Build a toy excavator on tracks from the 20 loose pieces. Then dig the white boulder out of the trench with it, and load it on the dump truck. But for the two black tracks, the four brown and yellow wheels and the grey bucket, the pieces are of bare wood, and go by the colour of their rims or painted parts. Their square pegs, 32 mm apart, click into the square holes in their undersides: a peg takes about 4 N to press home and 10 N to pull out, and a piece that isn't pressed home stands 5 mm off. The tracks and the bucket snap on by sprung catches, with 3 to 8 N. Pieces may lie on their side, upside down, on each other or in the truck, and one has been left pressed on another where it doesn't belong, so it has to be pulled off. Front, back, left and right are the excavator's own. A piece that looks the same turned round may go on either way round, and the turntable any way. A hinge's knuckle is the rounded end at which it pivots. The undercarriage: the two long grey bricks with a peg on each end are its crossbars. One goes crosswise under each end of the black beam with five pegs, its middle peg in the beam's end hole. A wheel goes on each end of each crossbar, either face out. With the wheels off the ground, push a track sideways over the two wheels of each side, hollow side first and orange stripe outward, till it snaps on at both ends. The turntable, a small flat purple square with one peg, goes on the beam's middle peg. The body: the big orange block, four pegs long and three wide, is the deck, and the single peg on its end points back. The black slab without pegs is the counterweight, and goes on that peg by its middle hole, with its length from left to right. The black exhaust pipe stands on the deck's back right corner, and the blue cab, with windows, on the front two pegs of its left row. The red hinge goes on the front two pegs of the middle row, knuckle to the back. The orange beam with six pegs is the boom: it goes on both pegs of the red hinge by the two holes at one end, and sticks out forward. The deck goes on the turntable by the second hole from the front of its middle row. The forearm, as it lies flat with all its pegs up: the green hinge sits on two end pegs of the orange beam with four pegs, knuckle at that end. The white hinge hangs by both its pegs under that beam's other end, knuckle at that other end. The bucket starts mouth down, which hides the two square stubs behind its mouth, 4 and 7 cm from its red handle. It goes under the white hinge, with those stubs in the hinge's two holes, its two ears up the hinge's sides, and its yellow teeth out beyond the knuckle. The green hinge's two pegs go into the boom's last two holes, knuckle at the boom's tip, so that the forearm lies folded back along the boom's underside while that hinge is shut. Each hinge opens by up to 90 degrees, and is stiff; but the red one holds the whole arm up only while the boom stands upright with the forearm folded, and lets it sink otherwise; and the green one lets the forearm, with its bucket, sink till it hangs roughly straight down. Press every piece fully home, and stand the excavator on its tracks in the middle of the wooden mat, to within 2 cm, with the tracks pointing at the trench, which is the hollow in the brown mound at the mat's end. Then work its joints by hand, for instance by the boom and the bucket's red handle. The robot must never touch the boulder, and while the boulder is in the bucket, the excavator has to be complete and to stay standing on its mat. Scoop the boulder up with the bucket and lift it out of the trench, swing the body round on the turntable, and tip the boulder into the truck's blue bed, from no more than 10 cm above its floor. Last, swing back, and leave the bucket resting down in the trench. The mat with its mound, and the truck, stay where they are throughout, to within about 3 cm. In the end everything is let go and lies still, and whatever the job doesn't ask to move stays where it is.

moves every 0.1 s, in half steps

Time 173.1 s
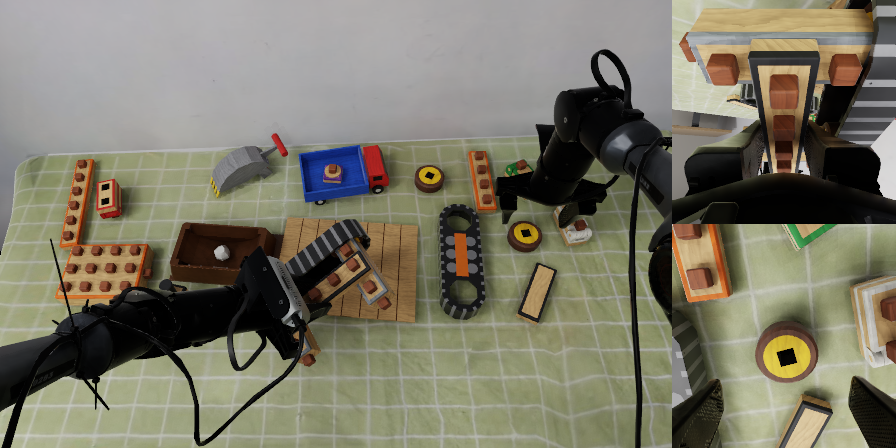C557 R568666355499600501599501487077 L488653320575555536453507588031

L524440528474470468490
L524440528473470466490
L523438527473470466490
L523438527473472466490
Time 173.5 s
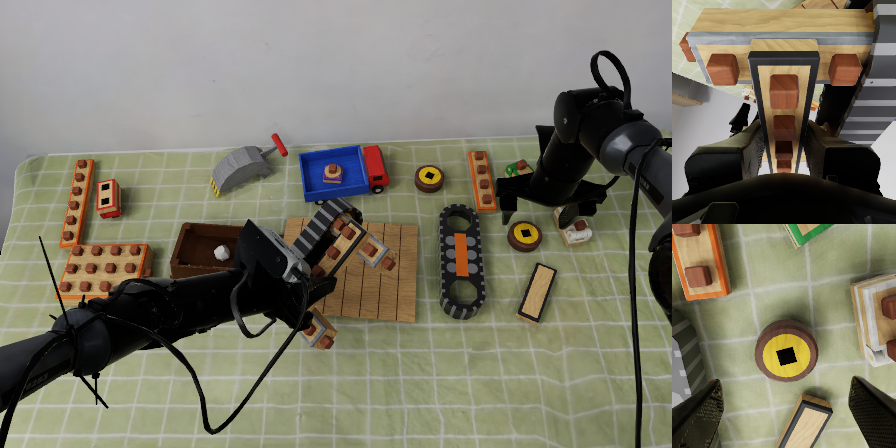C557 R568666354499600501599501487077 L490647325575551542440526575031

L524436524475472465490
L524436522474474464490
L524434522474474464490
L523432520475476461490
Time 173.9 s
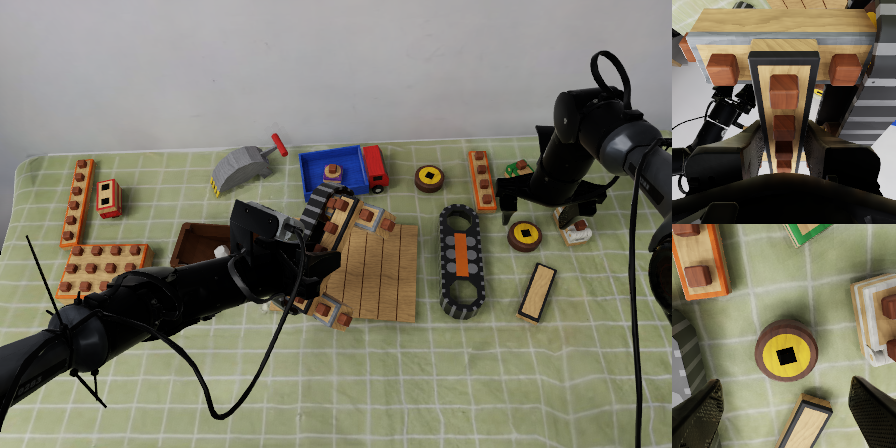C557 R568666354499600501599501487077 L491640329575546548434546559031

L519446513485484472490
L518448511485488474490
L518450509485488474490
L519448509485488474490
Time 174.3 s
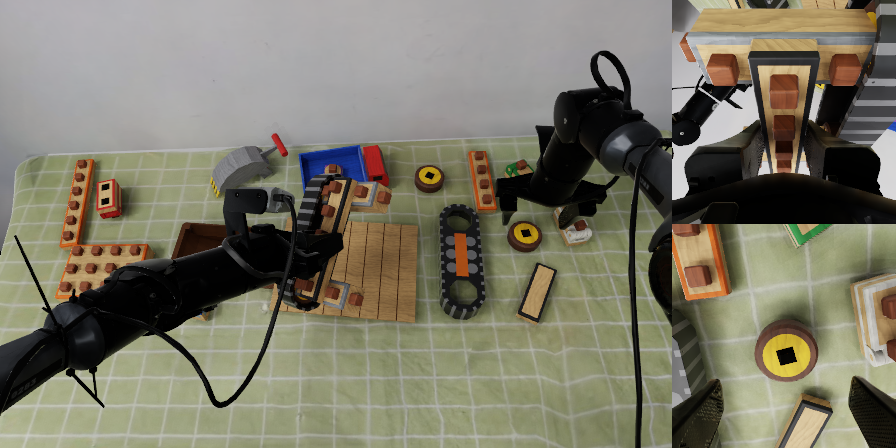C557 R568666354499600501599501487077 L492635331574543551434559546031

L518458505493494479490
L517460503493496481490
L517460503493496481490
L517456503493494479490
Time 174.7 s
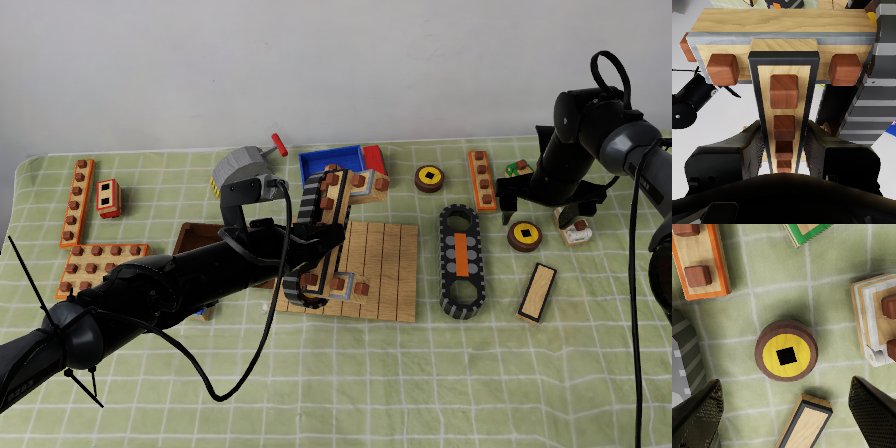C557 R568666354499600501599501487077 L493633332574541553436566539031

L518456505493494479490
L518456505493494479490
L517460503496496482490
L515466500498500486490
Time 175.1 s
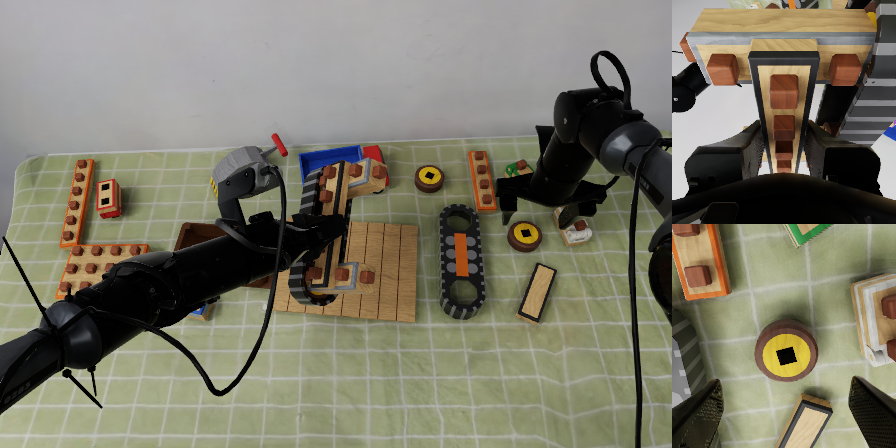C557 R568666354499600501599501487077 L493630333574539555438571533031

L514470498501502488490
L514470498502504490490
L514472498503504492490
L514472498503504492490
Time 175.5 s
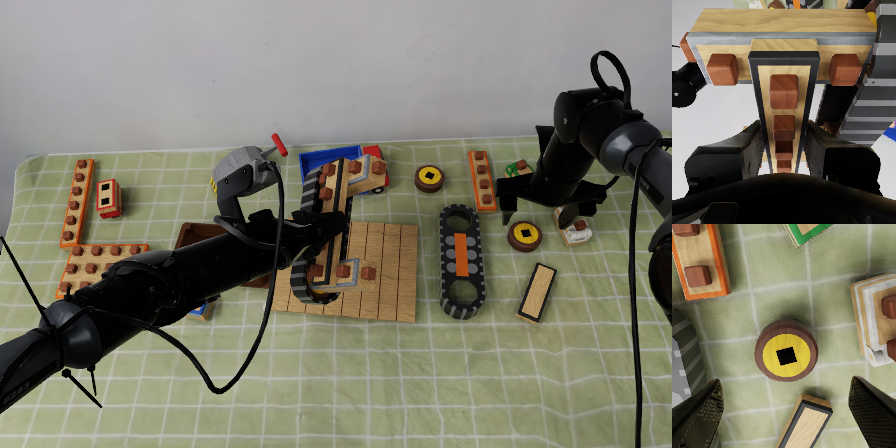C557 R568666354499600501599501487077 L494629334574538555439573532031

L512476497504504494490
L509486496503504496490
L507492497
L505496497
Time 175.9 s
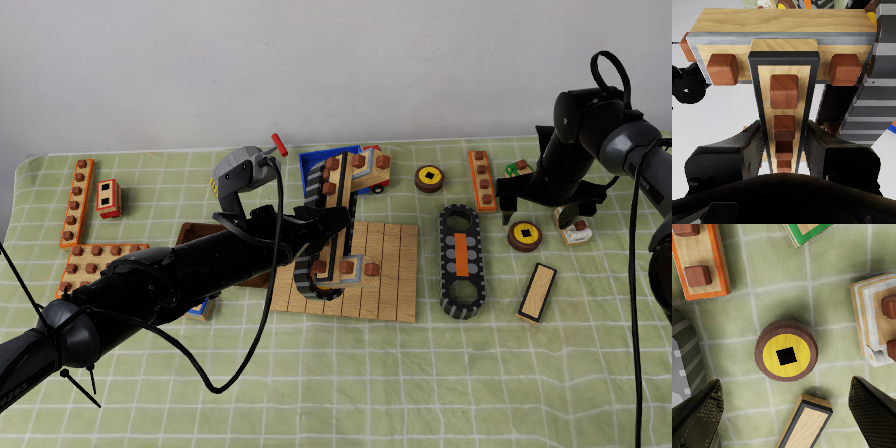C557 R568666354499600501599501487077 L495627334576536555441574533031

hold
hold
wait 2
R499514498
R501528497
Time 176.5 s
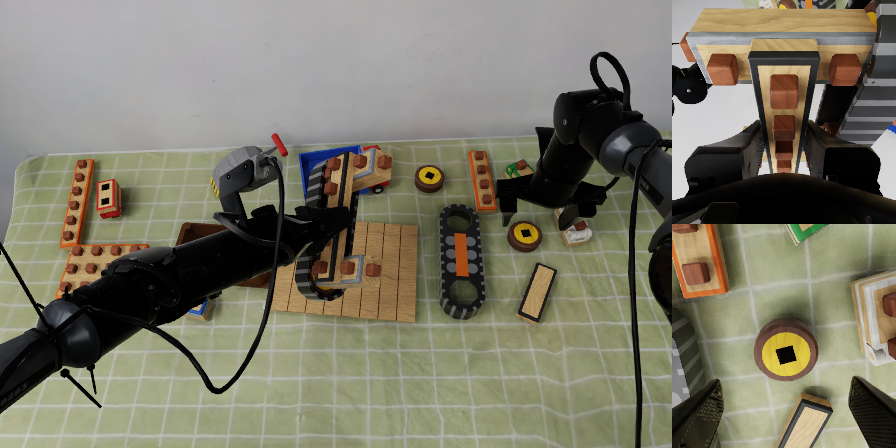C557 R568667353499600500599501487077 L495627333576536554441574534031

R502542499
R503546505
R503544507
R502530508
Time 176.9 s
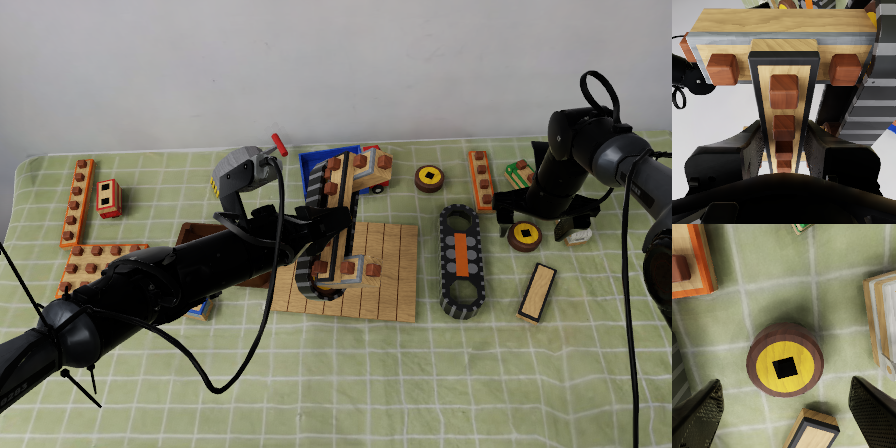C557 R569674353499600499599501487077 L495626333576536554441574534031

R501524506
R501522506
R501522506
R501522506
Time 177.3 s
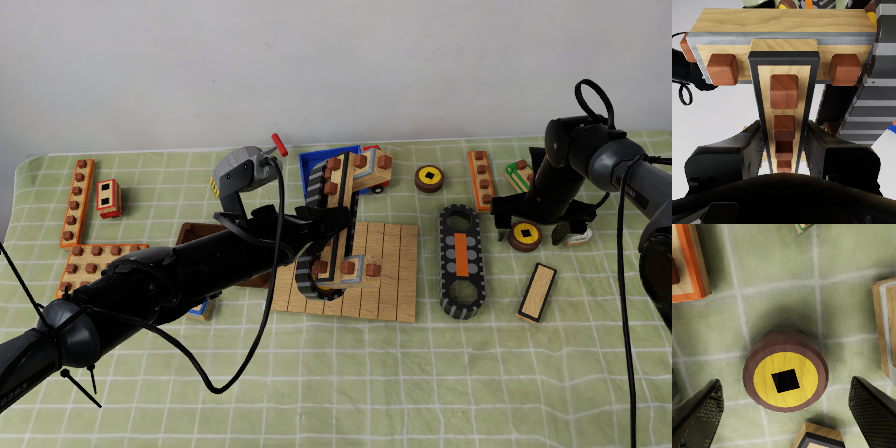C557 R569677353499600500599501487077 L495626333576536554441574534031

R500516504
R500516504
R500518504
R501518506
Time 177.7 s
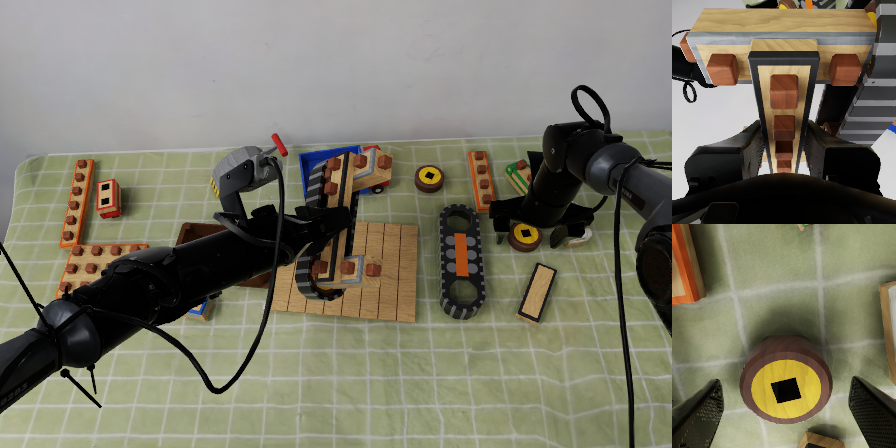C557 R569680353499600500599501487077 L495626333576536554441574534031

R500512504
R500508504
R500504504
R500504504
R500504504
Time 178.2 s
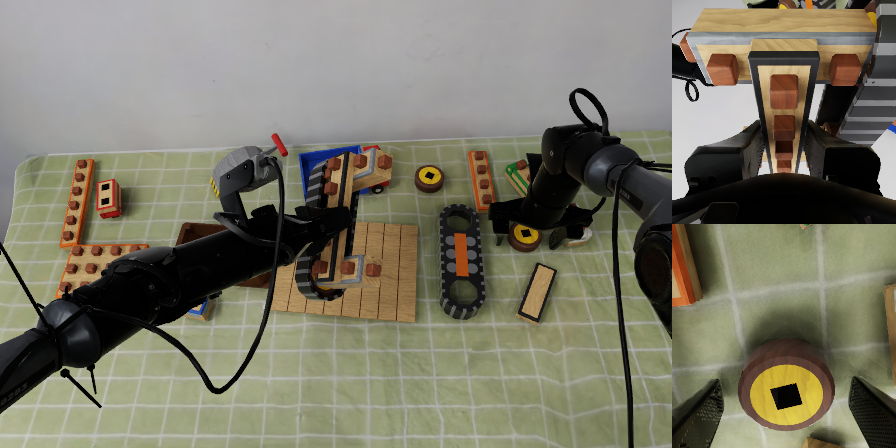C557 R569680353499600500599501487077 L495626333576536554441574534031

R500504504
R502502504
hold
hold
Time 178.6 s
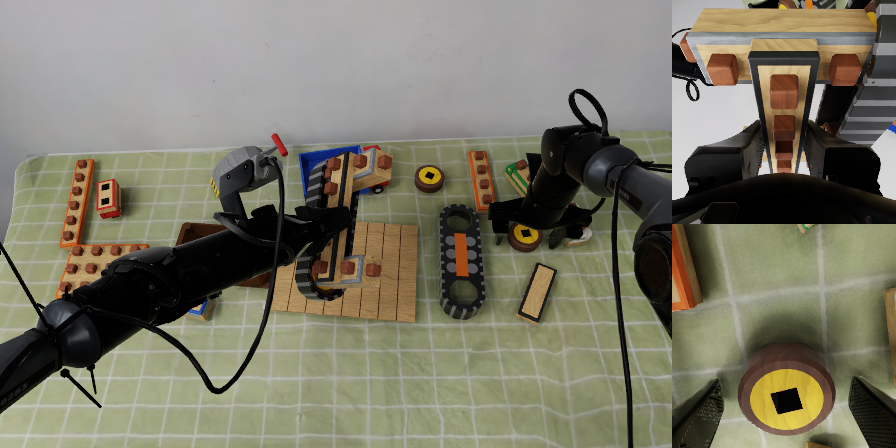C557 R569681354499600501599501487077 L495626333576536554441574534031

hold
R500500500499500498461
R500500500499500498461
R500500500500500500476
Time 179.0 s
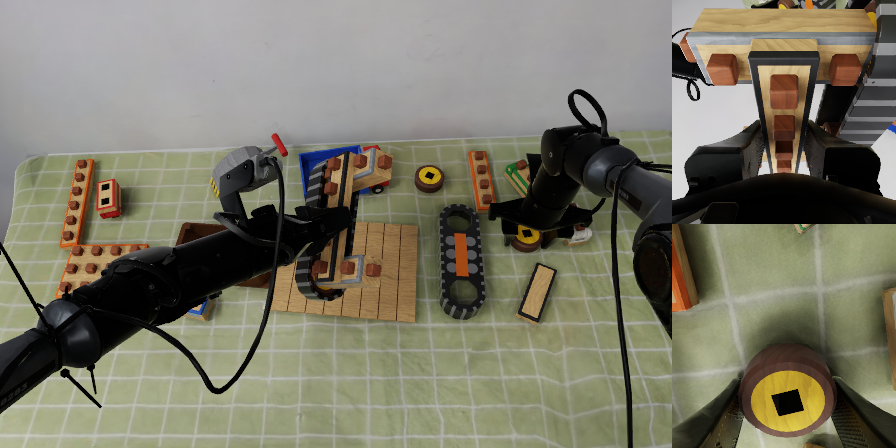C557 R569681354500600500599500487051 L495626333576536554441574534031

R498498501500500500488
R498498501500500500488
R498498501500500500488
R497482499
R496466497
R481440498504500503490
R466416498509502505490
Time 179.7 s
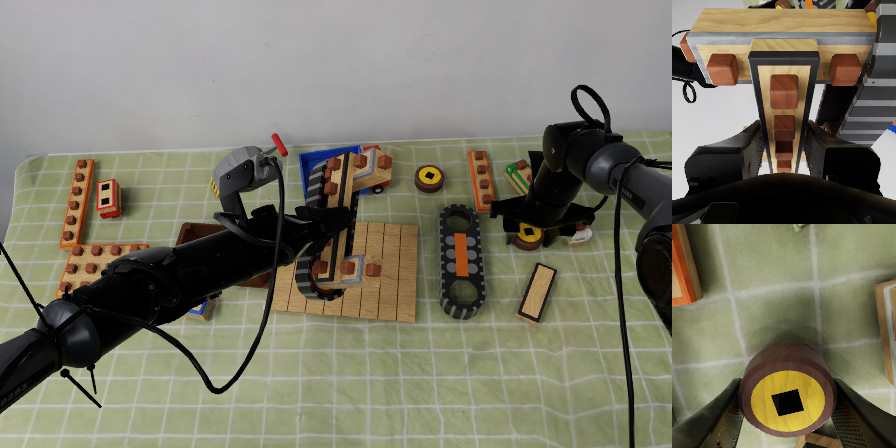C557 R569677353500600501599500487051 L495626333576536554441574534031

R441398497515504508490
R418392494519506513490
R406392484518508516490
R404396474517508518490
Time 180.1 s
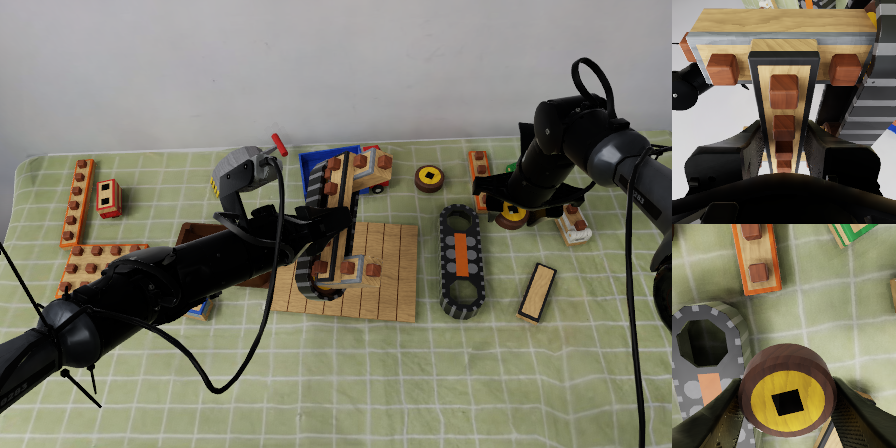C557 R557661353495599512599507485051 L495626333576536554441574534031

R408402464516508519490
R410402458514506520490
R410404449515506522490
R411408442514506525490
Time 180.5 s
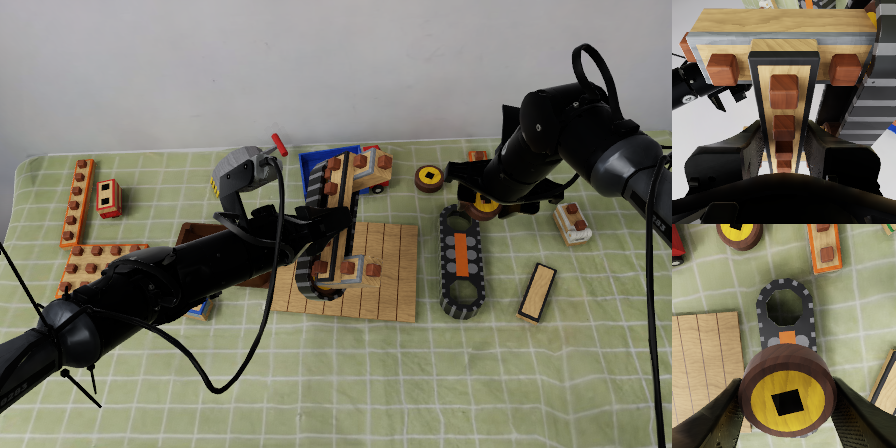C557 R542646348486597521597518483051 L495626333576536554441574534031

R414412434512504525490
R416414433513504527490
R417416426512504530490
R417420422513504532490
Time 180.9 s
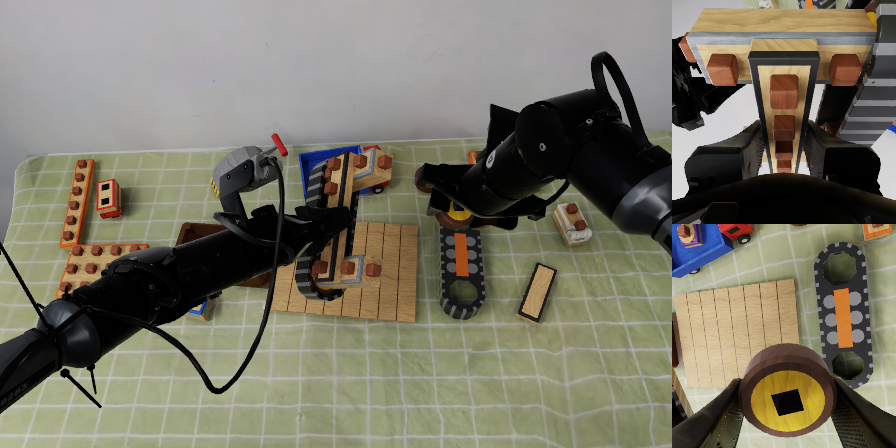C557 R529633336474593528593532482051 L495626333576536554441574534031

R428430426511504533490
R437440432510504531490
R446448437509502529490
R453450436506502528490
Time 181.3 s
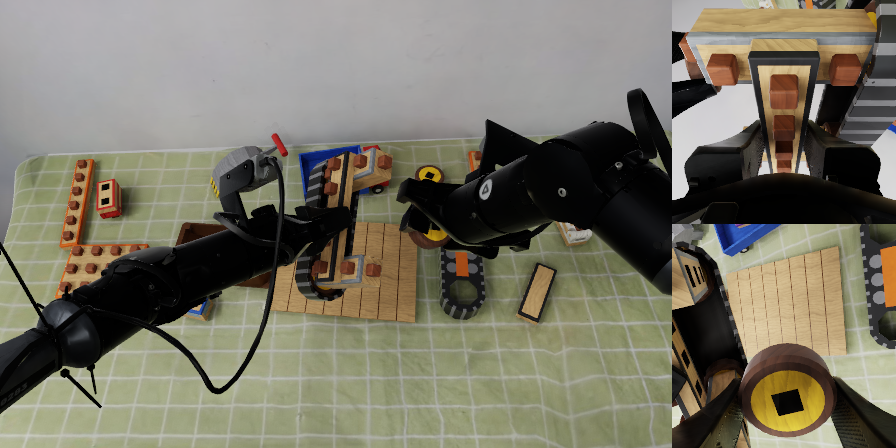C557 R519624325461586532587546482051 L495626333576536554441574534031

R457452436506502528490
R461456441504502527490
R469464453504502522490
R471474463502502519490
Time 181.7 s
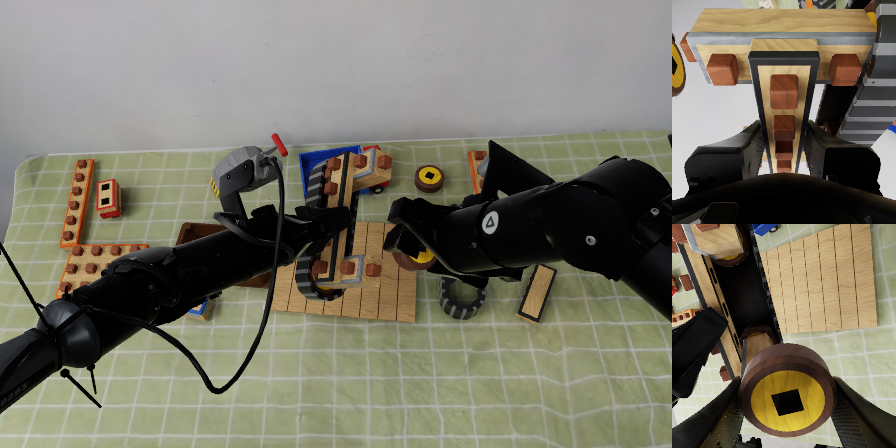C557 R514619316452581534581555482051 L495626333576536554441574534031

R474480468503500516490
R476484472503500516490
R480484476503500516490
R485484483503500512490
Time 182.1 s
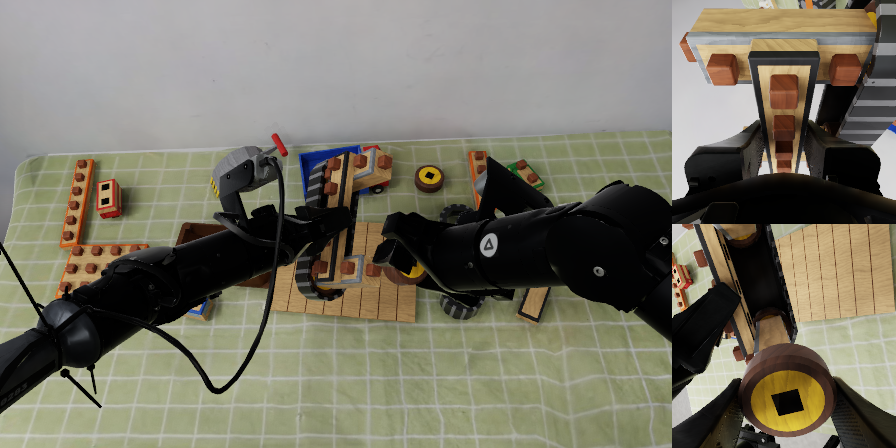C557 R511618312448578534578560482051 L495626333576536554441574534031

R485490492502500510490
R486496498503500507490
R486502502503500505490
R484504503
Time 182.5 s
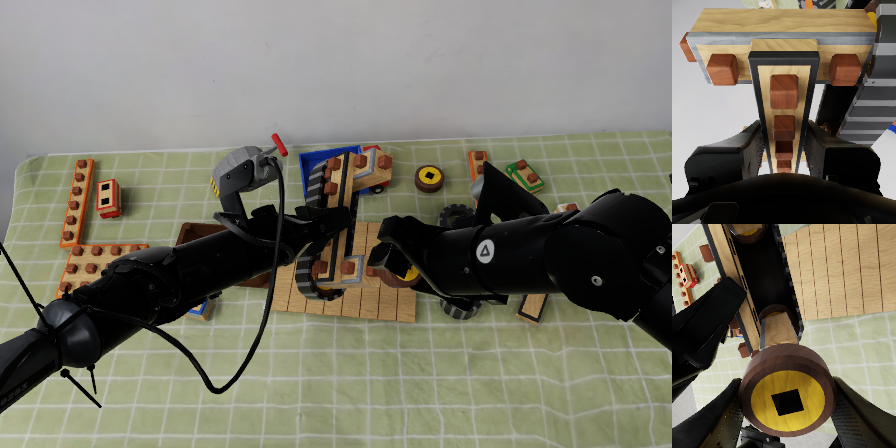C557 R510618311446577535576562482051 L495626333576536554441574534031

R486504504
R490504502
R494502501
R494500501
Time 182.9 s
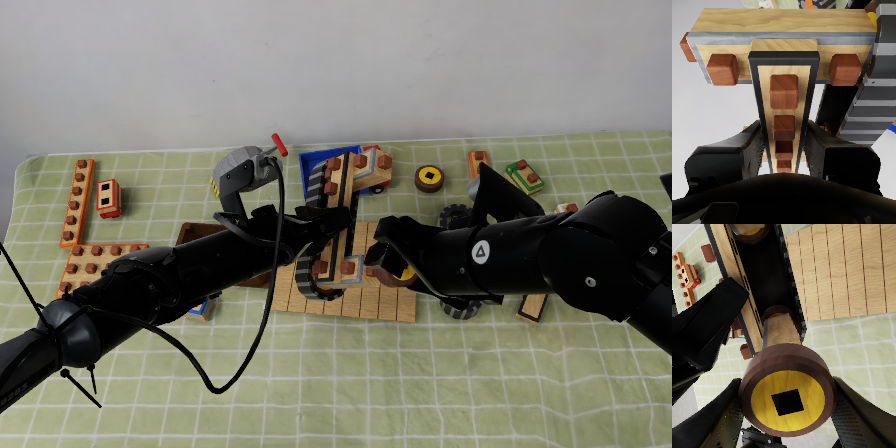C557 R509619312446576535576562482051 L495626333576536554441574534031

R494500501
R494500501
R496500500
hold
hold
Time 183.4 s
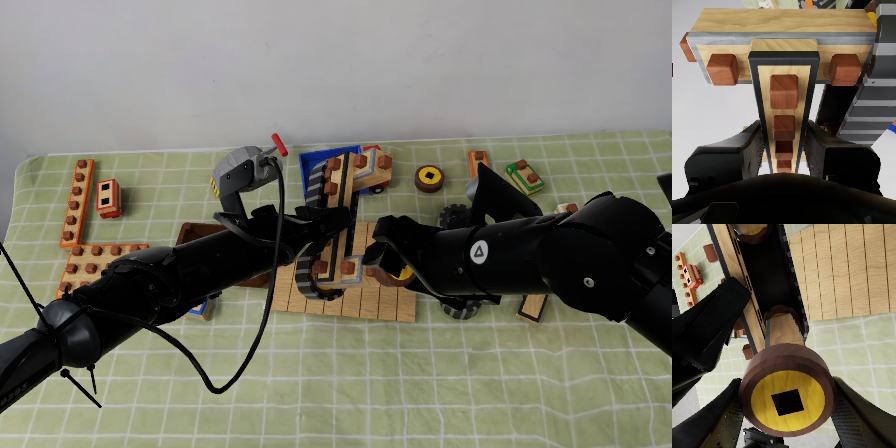C557 R508619312445576535576563482051 L495626333576536554441574534031

hold
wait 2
R496508500500498504490
R493514499501498506490
R493516499500498509490
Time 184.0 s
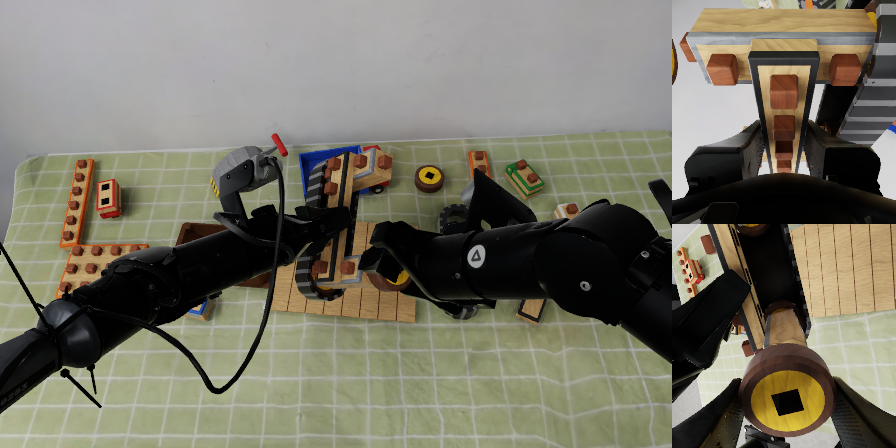C557 R507621311443575534574565483051 L495626333576536554441574534031

R496510500501498506490
R495508504
R494508507
R493510510501500502490
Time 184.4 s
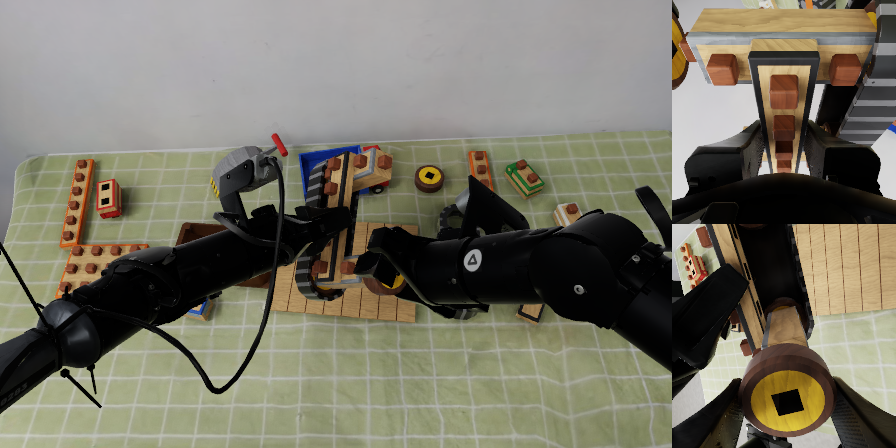C557 R506622311441573533573566484051 L495626333576536554441574534031

R494510507
R497506504
hold
hold
